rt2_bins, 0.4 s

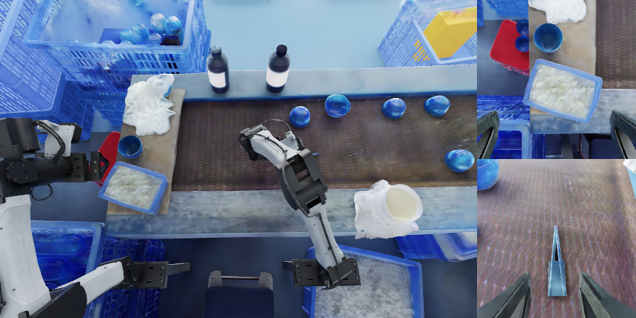R 409 -245 61, 18 -84 -51, -97 -22 1, 44. L 277 354 336, 45 -1 -89, -1 -100 1, 98. Camera 48 -44 918, 37 1 -93, -1 -100 -2

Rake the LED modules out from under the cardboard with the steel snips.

0 128 125 109 127 126 128 142 128 128 128 128 128 128 0
